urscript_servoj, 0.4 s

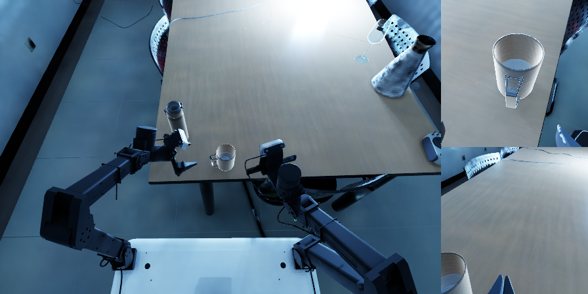R joints 26 57 24 23 10 1, 328 -169 197, 93 29 -20, 30 -95 1, 0. L joints -16 90 55 -12 44 37, 340 86 144, 30 -81 -50, -94 -35 1, 85. Camera -84 -24 891, 52 0 -86, 0 -100 0
servoj([0.4579, 0.9941, 0.4181, 0.4078, 0.1668, 0.0159]) # right
rq_move(255) # right
servoj([-0.2803, 1.5635, 0.9686, -0.2008, 0.7645, 0.6458]) # left
rq_move(1) # left

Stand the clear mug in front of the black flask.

servoj([0.3049, 0.7967, 0.2721, 0.4285, 0.0823, 0.0014]) # right
servoj([-0.4357, 1.6541, 1.1358, -0.3620, 0.6097, 0.6233]) # left
rq_move(0) # left
